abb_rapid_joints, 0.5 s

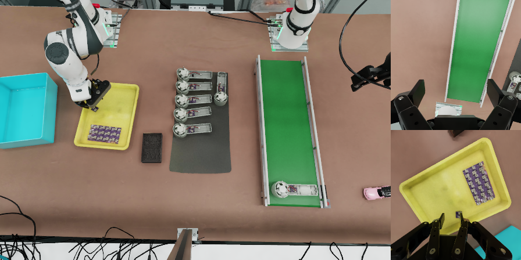R joints 6 3 8 -148 -6 150 -41, 430 -424 82, 0 -3 -100, 86 -51 1, 46. L joints -2 2 -1 -87 3 86 -11, 551 508 466, -4 5 -100, 12 -99 -6, 88. Camera 885 23 1039, -32 0 -95, -2 100 1
T_ROB_R: MoveAbsJ [5.6,3.2,7.7,-147.8,-6.3,149.7,-40.9], vmax, fine, tool0;
T_ROB_R: g_MoveTo 46.0;
T_ROB_L: MoveAbsJ [-1.6,2.2,-0.5,-87.1,2.7,85.9,-10.7], vmax, fine, tool0;
T_ROB_L: g_MoveTo 88.3;

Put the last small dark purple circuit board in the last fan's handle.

T_ROB_R: MoveAbsJ [2.3,3.4,5.4,-149.8,-3.6,152.8,-50.2], vmax, fine, tool0;
T_ROB_R: g_MoveTo 46.2;
T_ROB_L: g_MoveTo 88.6;
